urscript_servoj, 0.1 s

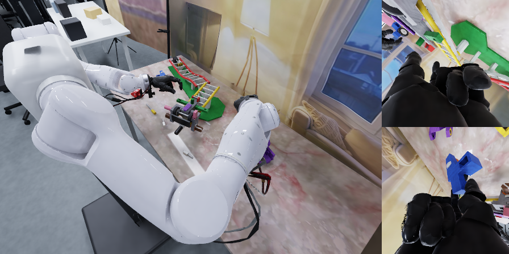R joints -45 -26 40 -91 -52 -34 3, 517 -242 239, -5 24 -97, -86 -51 -8, 24, tips -14 -134 178, -13 -170 182, -18 -134 104, -4 -136 98, 14 -135 95. L joints 89 -36 -48 -118 4 18 28, 425 94 209, 29 -96 -5, 94 29 -15, 37, tips 4 131 197, 6 178 185, 1 131 108, 14 131 99, 30 132 94. Camera 39 -550 773, 39 54 -75, 81 -59 0
servoj([-0.7856, -0.4499, 0.6900, -1.5858, -0.9078, -0.5916, 0.0492]) # right
rq_move(192) # right
set_thumb([-0.014, -0.134, 0.178]) # right
set_index([-0.013, -0.170, 0.182]) # right
set_middle([-0.018, -0.134, 0.104]) # right
set_ring([-0.004, -0.136, 0.098]) # right
set_little([0.014, -0.135, 0.095]) # right
servoj([1.5480, -0.6273, -0.8402, -2.0557, 0.0647, 0.3162, 0.4930]) # left
rq_move(156) # left
set_thumb([0.004, 0.131, 0.197]) # left
set_index([0.006, 0.178, 0.185]) # left
set_middle([0.001, 0.131, 0.108]) # left
set_ring([0.014, 0.131, 0.099]) # left
set_little([0.030, 0.132, 0.094]) # left

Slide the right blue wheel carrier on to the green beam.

servoj([-0.7912, -0.5004, 0.6879, -1.5621, -0.8343, -0.5734, 0.0829]) # right
rq_move(226) # right
servoj([1.6129, -0.6780, -0.8165, -2.0534, 0.1161, 0.3491, 0.6179]) # left
rq_move(159) # left
set_index([0.007, 0.178, 0.185]) # left
